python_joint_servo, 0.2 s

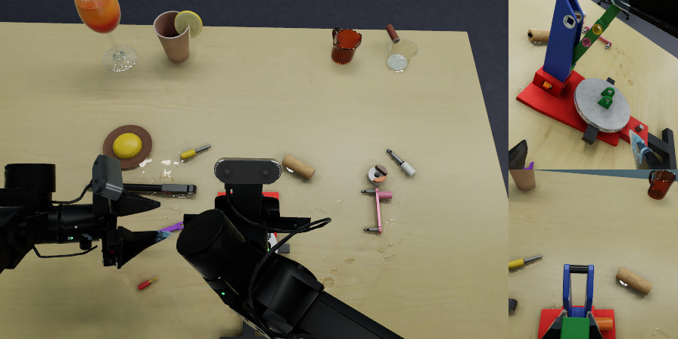R joints 52 105 80 -17 45 33, 395 -4 172, 87 -2 -50, -4 -100 -2, 12. L joints 1 105 64 -25 69 37, 365 140 116, 16 -93 -34, -85 -30 44, 69. Camera 158 -11 746, 42 0 -91, -1 -100 0
right.servo_j([0.909, 1.837, 1.398, -0.294, 0.782, 0.580])
right.gripper.move(0.012)
left.servo_j([0.014, 1.824, 1.110, -0.430, 1.203, 0.644])
left.gripper.move(0.069)

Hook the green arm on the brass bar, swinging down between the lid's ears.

right.servo_j([0.927, 1.815, 1.324, -0.219, 0.801, 0.568])
right.gripper.move(0.000)
left.gripper.move(0.070)
